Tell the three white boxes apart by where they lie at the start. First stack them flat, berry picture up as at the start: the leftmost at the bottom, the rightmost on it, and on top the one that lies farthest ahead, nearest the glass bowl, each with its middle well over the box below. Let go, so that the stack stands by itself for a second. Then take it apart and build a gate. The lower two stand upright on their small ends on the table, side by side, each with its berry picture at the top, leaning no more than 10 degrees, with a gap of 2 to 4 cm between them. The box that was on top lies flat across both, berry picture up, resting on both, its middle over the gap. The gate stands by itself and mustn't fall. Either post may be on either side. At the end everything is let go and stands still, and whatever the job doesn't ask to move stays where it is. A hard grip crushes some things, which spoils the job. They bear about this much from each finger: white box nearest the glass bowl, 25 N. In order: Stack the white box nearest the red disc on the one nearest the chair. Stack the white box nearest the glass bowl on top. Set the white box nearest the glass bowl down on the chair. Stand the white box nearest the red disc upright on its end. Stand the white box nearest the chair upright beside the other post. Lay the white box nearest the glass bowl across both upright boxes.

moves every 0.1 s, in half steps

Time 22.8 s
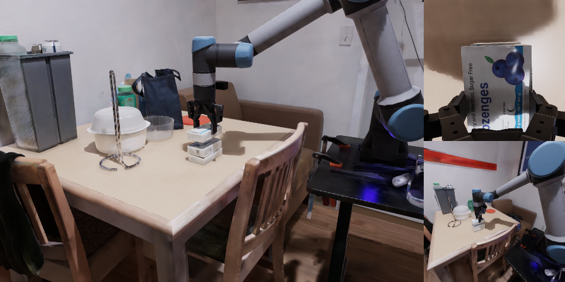C520 R494586519501600500583499444060

R497492501
R498492499
R498494499
hold
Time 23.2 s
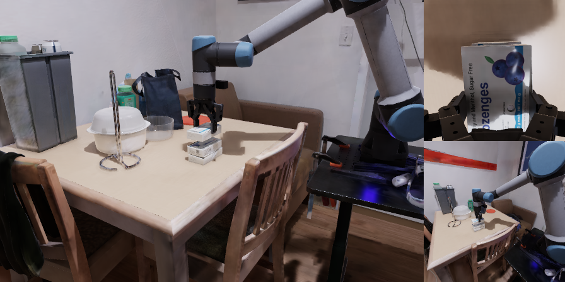C520 R494585519500600500583499444060

hold
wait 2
R484504511
R445514537
R402530569
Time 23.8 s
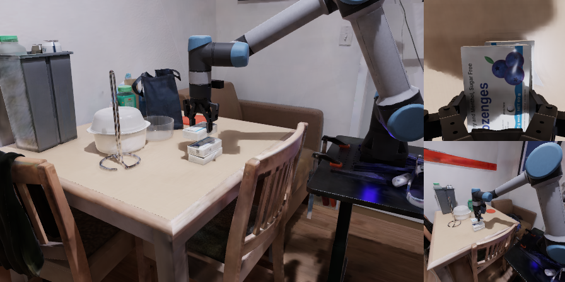C520 R488586523500600500583500444060

R382546590497498501500
R391554590
R425546568
R466528533
